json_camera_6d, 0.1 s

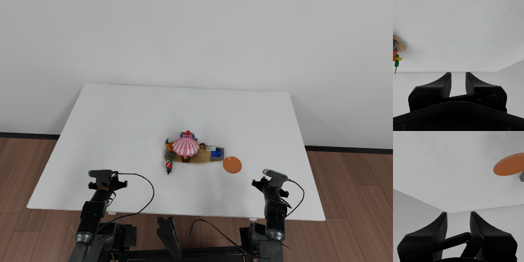R 310 214 940, 20 -23 95, -94 -32 12, 31. L -356 189 927, -8 -33 94, -100 3 -8, 20. Camera 1053, 3 -57 -82
{"right": {"position": [0.310, 0.214, 0.940], "rotation": [-0.272, 0.922, 0.277, -0.941, -0.315, 0.124], "gripper": 0.031}, "left": {"position": [-0.356, 0.189, 0.927], "rotation": [-0.002, 0.945, 0.326, -0.997, 0.025, -0.079], "gripper": 0.020}}

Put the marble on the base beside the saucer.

{"right": {"position": [0.320, 0.211, 0.932], "rotation": [-0.145, 0.928, 0.344, -0.955, -0.222, 0.196], "gripper": 0.031}, "left": {"position": [-0.356, 0.189, 0.927], "rotation": [-0.002, 0.945, 0.327, -0.997, 0.026, -0.079], "gripper": 0.021}}
